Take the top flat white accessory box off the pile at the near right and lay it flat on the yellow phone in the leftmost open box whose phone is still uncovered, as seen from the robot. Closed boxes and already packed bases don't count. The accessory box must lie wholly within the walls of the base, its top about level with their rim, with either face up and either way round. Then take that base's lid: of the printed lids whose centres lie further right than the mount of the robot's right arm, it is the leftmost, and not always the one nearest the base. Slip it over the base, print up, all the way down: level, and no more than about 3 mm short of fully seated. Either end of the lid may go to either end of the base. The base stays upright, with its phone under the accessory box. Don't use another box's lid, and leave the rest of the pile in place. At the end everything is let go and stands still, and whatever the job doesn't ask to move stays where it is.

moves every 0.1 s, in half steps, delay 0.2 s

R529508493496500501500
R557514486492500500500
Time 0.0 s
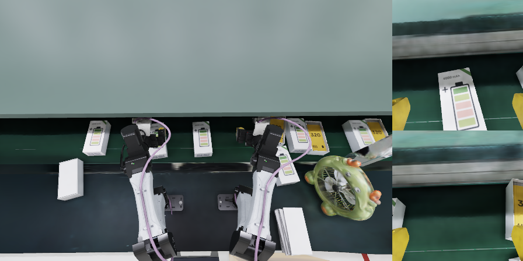C562 R562683348502555583600500498094 L450682348501555583600501499094

R571518484487498501500
R562514484487490501500
R556504486490484499500
R549498486494482498500
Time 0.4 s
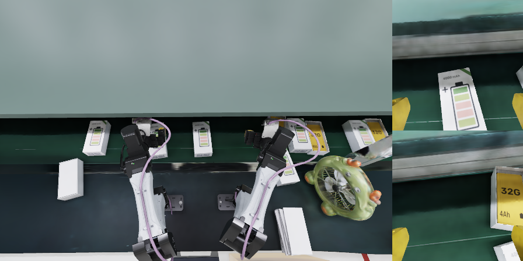C562 R575688344508562578599501490094 L450682348501555583600501499094

R553500479494484498500
R550504474492484498500
R547500473494484498500
R525496484497484497500
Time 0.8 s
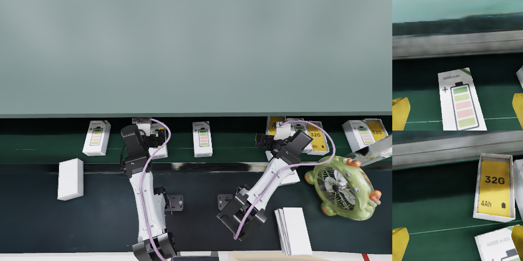C562 R587691340506568573599502490094 L450682348501555583600501499094

R516496488498484499500
R512496487498488499500
R518496488499490502500
R518496488499492502500
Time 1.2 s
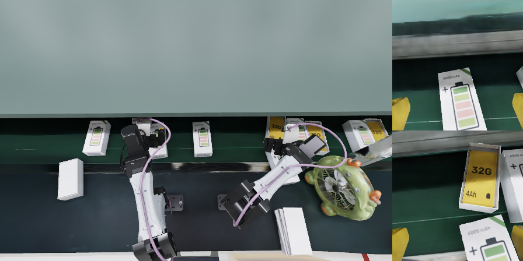C562 R593692337505571570600500493094 L450682348501555583600501499094

R510494492499492502500
R508492494499492502500
R505492495501492502500
R507492496501492502500
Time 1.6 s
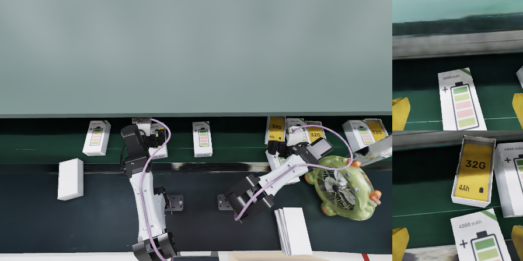C562 R597693334505573569600500493094 L450682348501555583600501499094

R507494496501494502500
R505492497501494502500
R500490500503494503500
R495490503503494503500
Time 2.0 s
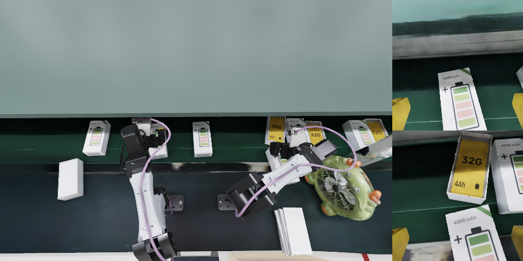C562 R599694332505574567600499493094 L450682348501555583600501499094

R495488505505494503500
R494488507505494503500
R494488507505494503500
R495492505503496503500
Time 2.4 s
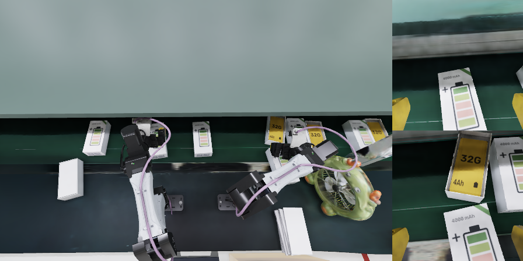C562 R599693332504574567600499494094 L450682348501555583600501499094

R495496503
hold
hold
hold
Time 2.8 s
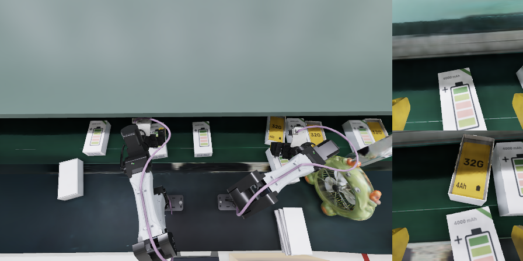C562 R598692333502573569600501496094 L450682348501555583600501499094

hold
R502502469492502500500
R504504439481504501500
R503506420477504502500
R497512410470502502500
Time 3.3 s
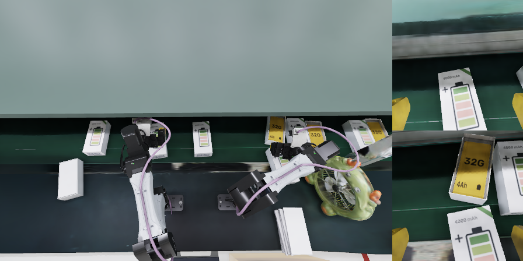C562 R599692330503574567600501494094 L450682348501555583600501499094

R490518404466500503500
R488520406464498505500
R487520403464498505500
R485520401462498504500
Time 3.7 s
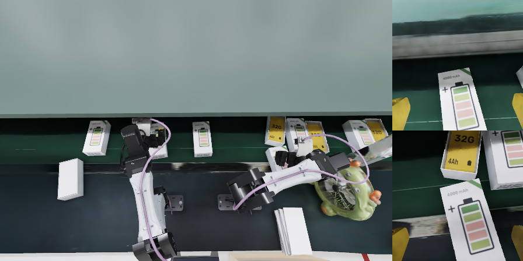C562 R601691317506581558600500490094 L450682348501555583600501499094

R485520403464498505500
R485518401463496507500
R486518399463494507500
R487518403463494507500
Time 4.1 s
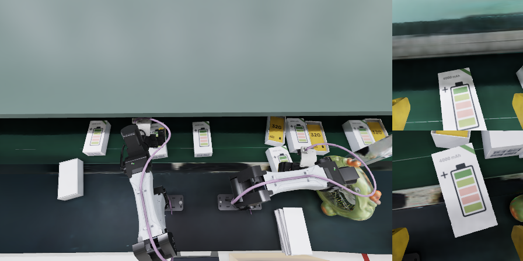C562 R602693303507588546599498488094 L450682348501555583600501499094

R485516403463490507500
R483516400462488509500
R485514403462488509500
R483514400462488509500
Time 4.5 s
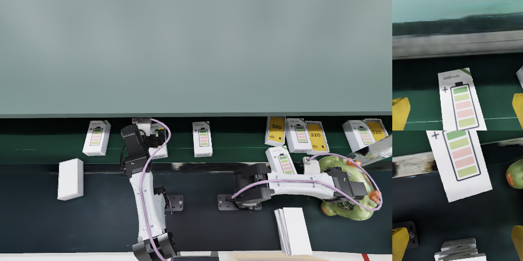C562 R603694289507594533599497488094 L450682348501555583600501499094

R483512402462486509500
R484512407464488509500
R483510433472488511500
R484508444477490510500
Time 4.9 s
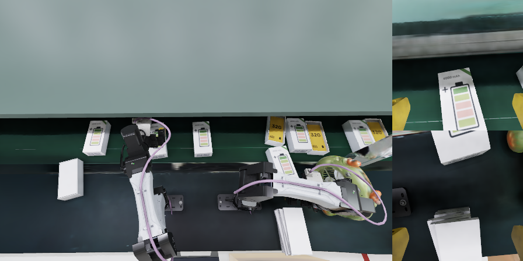C562 R604695274506598519599496491094 L450682348501555583600501499094

R485506448478490511500
R483506448479494509500
R483506454481494509500
R485506463483494508500
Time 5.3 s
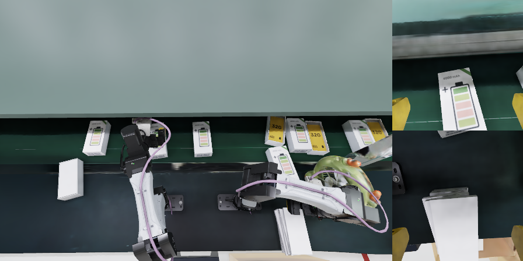C562 R604696267504599511600497494094 L450682348501555583600501499094

R487506465485494508500
R490506468486496507500
R490504468486496507500
R491504471486498507500
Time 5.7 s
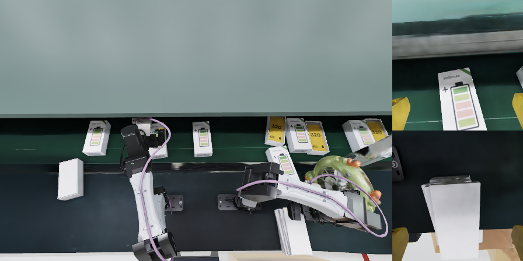C562 R603696263503600506600498496094 L450682348501555583600501499094

R491504473488498507500
R491504479490498506500
R490504483490498506500
R491504487492498506500
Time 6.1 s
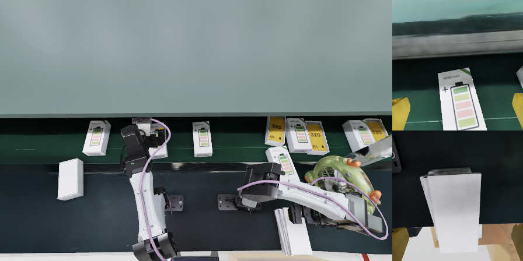C562 R603696260502600503600498497094 L450682348501555583600501499094

R490502489492498506500
R490504489492500506500
R490504489492500506500
R489504493495500505500
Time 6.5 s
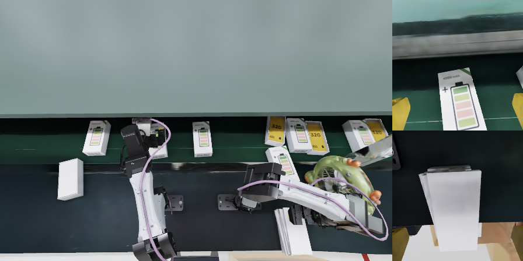C562 R603696260502600502600498497094 L450682348501555583600501499094

R493502496
R494502500
R494504500
R493502502
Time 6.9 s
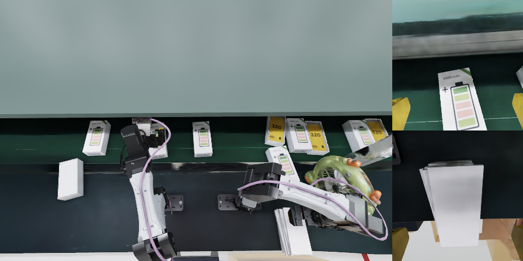C562 R603696259501600499600499497094 L450682348501555583600501499094

R495502503
R495502503
R495502503
R495502503
R497502503
R497502503
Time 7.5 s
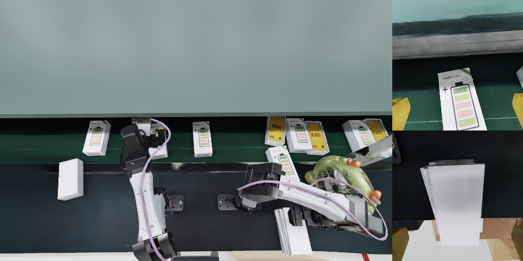C562 R602696258501600499600499497094 L450682348501555583600501499094

hold
hold
hold
hold
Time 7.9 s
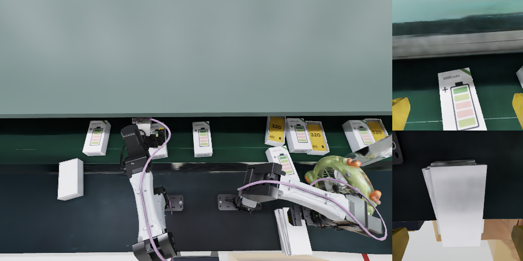C562 R602696259500600499600500497094 L450682348501555583600501499094

R501530496
R502556492
R507568489
R518558486498498491500
R525548484497496489500
R524542486497496489500
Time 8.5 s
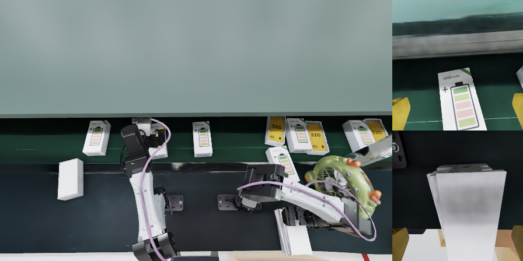C562 R599706259495600501600505497094 L450682348501555583600501499094

R524536488496496491500
R522528489498498491500
R521522491498498493500
R517520492498500493500
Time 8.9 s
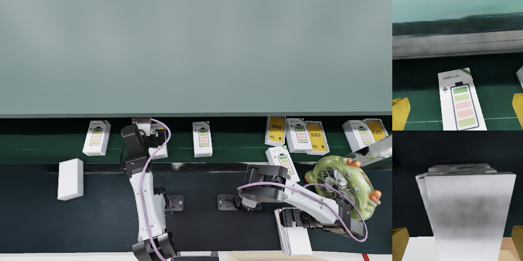C562 R600712258497600500600503498094 L450682348501555583600501499094

R516520494
R514522493
R514522493
R514518493
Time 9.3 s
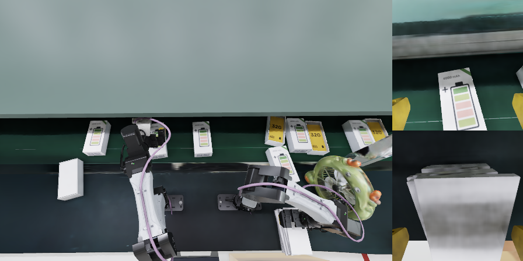C562 R601715258498600500600502498094 L450682348501555583600501499094

R512510495
R512504493
R512502495
R510502494
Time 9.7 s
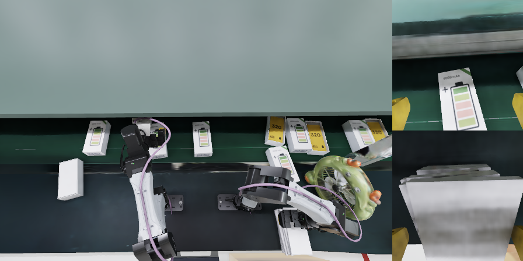C562 R601717257499600500600501498094 L450682348501555583600501499094

R509502496
R507502496
R505502497
R504502499
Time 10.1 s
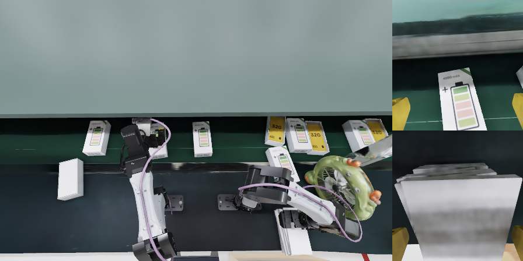C562 R602717257500600499600500498094 L450682348501555583600501499094

hold
hold
hold
hold
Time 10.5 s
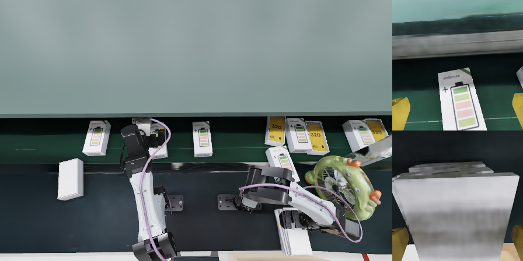C562 R602717257500600499600500498094 L450682348501555583600501499094

R500498500516500500500
R500494500533500501500
R500494500531500500500
R505488505519496497500
R503486513509494496500
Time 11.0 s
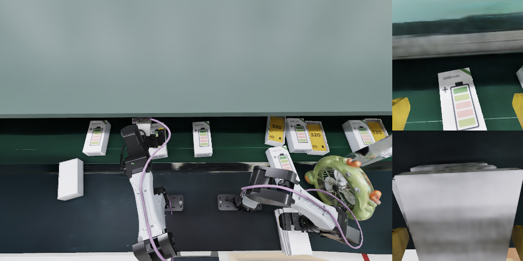C562 R602718255499600509600501495094 L450682348501555583600501499094

R501486513506494500500
R502486509
R502486507
R503490505
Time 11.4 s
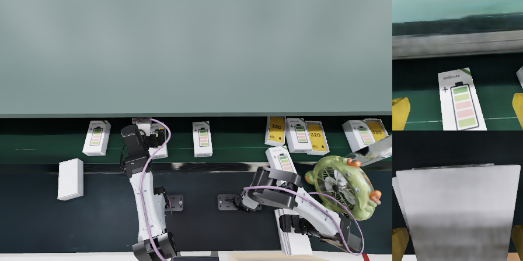C562 R602718256500599513600501497094 L450682348501555583600501499094

R499496504
hold
hold
hold
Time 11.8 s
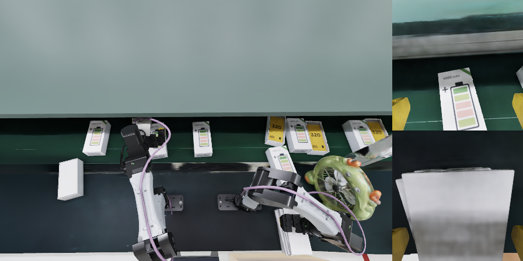C562 R602717256499599514600501498094 L450682348501555583600501499094

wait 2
R502500499499500498494
R502500499499500498494
R502500499499500498488
R502500499499502498488
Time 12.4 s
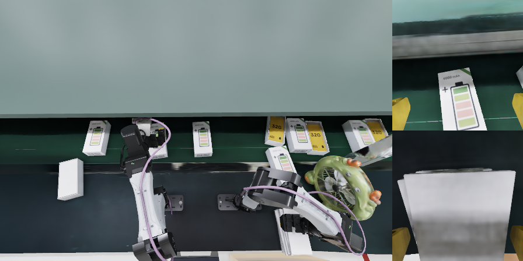C562 R602717256499599514600501498089 L450682348501555583600501499094

R502500499499500498488
R502500499499500498488
R502500499498500499488
R500500500500500500488
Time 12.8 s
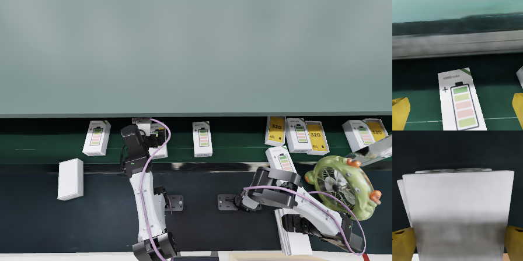C562 R602717256500599514600501498077 L450682348501555583600501499094

R500500500500502500494
R499500498500502500494
R499470504500502500494
R499438510500502500504
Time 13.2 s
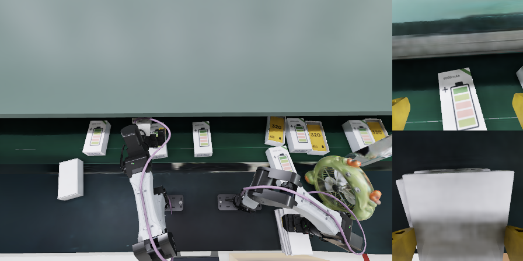C562 R602717256500599514600500499077 L450682348501555583600501499094

R497440541500504500500
R492458570500508500500
R479486594503512505500
R475500572504516509500
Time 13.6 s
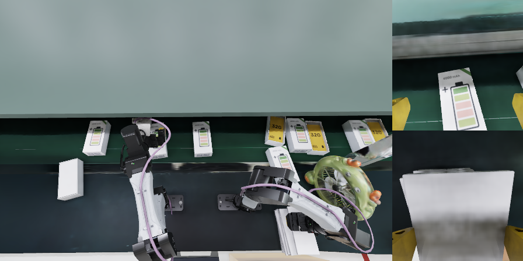C562 R605708261505599511600495501077 L450682348501555583600501499094

R478508567506520510500
R483510570504522509500
R485510585502520507500
R489506565501518504500
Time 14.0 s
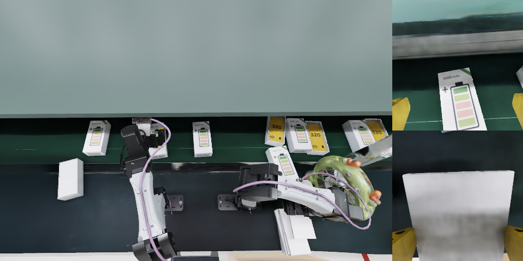C562 R603708273504599512600496498077 L450682348501555583600501499094

R494506562499522502500
R497506565500524500500
R497508580498522499500
R497508559498522499500
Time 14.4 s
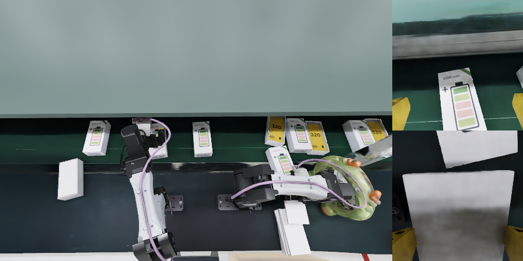C562 R601707286504599512600496496077 L450682348501555583600501499094

R501508556498524499500
R505508559496526499500
R507508574496524499500
R511508559496520499500
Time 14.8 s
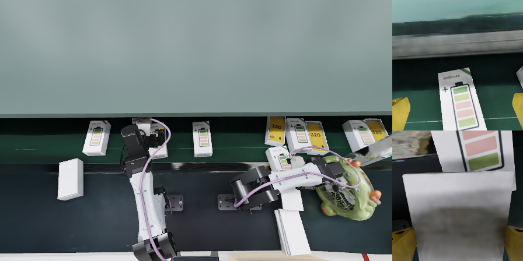C562 R600707298505599513600496491077 L450682348501555583600501499094

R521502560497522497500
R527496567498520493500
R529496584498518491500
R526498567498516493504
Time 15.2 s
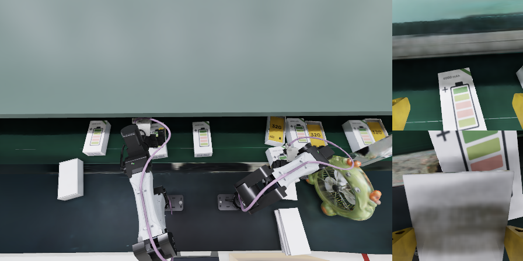C562 R599709309504599511599498487073 L450682348501555583600501499094

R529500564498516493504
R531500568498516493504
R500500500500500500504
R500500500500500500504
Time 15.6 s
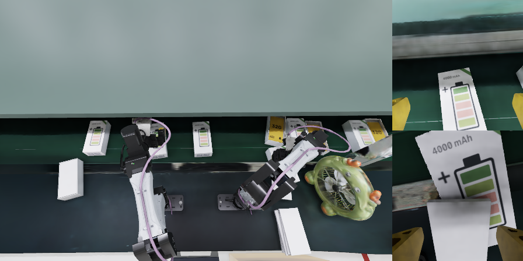C562 R600708320505599509599497485065 L450682348501555583600501499094

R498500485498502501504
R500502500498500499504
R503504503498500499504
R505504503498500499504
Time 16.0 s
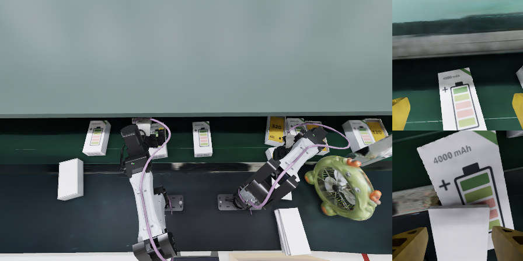C562 R600708320505599510599496485056 L450682348501555583600501499094

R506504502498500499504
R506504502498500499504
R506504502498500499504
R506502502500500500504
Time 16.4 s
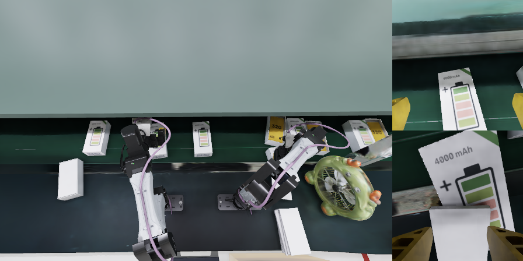C562 R600708320505599510599497485047 L450682348501555583600501499094

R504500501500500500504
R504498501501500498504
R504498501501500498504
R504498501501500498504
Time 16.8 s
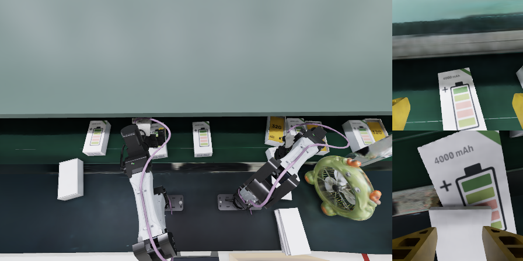C562 R600709320504599509599497485039 L450682348501555583600501499094

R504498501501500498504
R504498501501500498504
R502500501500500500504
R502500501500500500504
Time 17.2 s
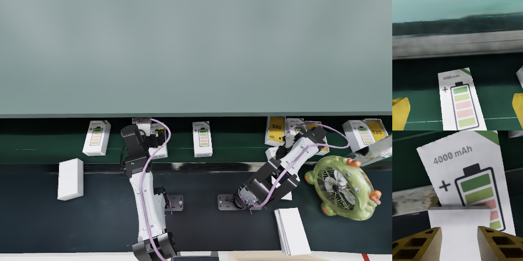C562 R600708320505599509599497485030 L450682348501555583600501499094

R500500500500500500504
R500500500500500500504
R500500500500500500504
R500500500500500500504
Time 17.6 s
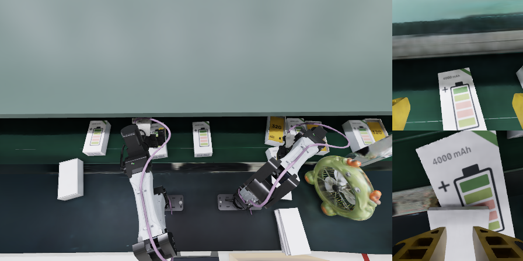C562 R600708320505599509599497485021 L450682348501555583600501499094

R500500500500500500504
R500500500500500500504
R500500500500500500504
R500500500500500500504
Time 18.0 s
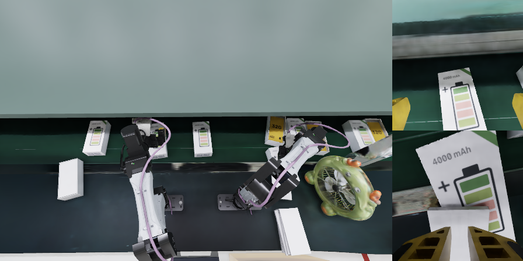C562 R600708320505599509599497485013 L450682348501555583600501499094

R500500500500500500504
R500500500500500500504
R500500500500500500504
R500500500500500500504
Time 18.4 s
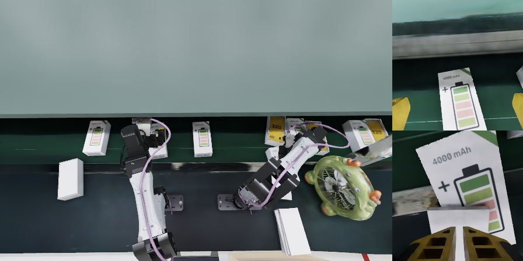C562 R600708320505599509599497485004 L450682348501555583600501499094

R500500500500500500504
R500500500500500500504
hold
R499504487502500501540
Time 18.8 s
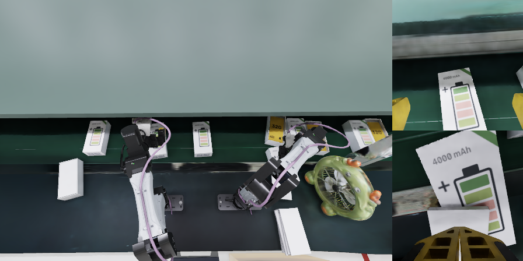C562 R600708320505599509599497485000 L450682348501555583600501499094

R497508472501500502540
R494512461503498503540
R487514455503498505540
R484510469503496505540
R484508475505494505528
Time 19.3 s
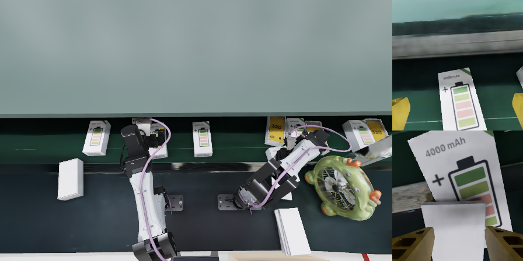C562 R601709316505599509599496484065 L450682348501555583600501499094

R481512476505494505512
R481512472505496505505
R482510481505496505500
R485508486505496505500
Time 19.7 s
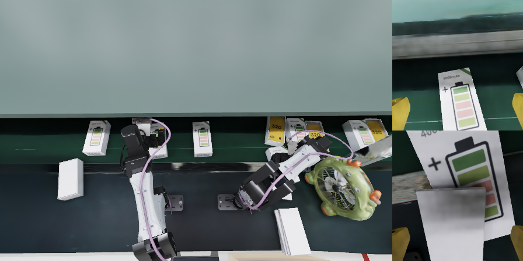C562 R601710312504599510599497485093 L450682348501555583600501499094

R483510485505496505500
R482512483505496505500
R482510481505496505500
R484508483505496505500
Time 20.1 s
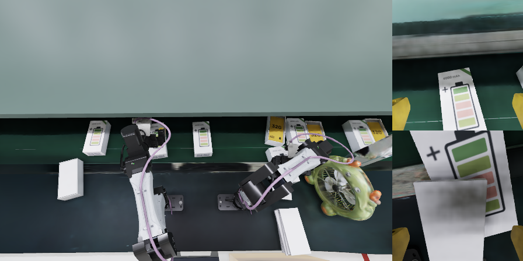C562 R601711310504599511599498486093 L450682348501555583600501499094

R484508490503498505500
R483508495503498505500
R482508497503498505500
R482506497503498505500
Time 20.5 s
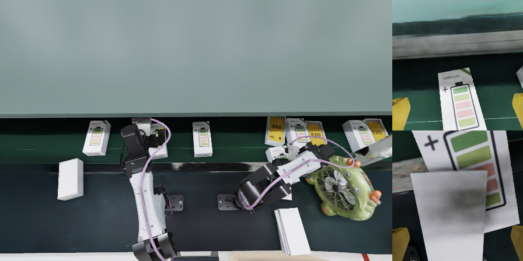C562 R601711308504599511599498486093 L450682348501555583600501499094

R482506497503498505500
R486504498
R492502500
R496502499
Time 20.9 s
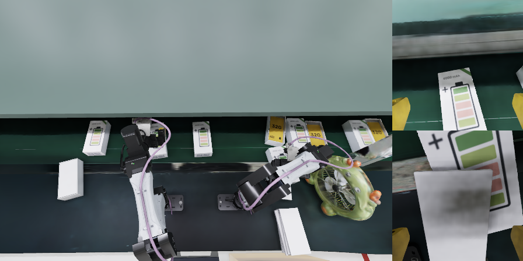C562 R600711308503599512599499487093 L450682348501555583600501499094

hold
hold
hold
hold
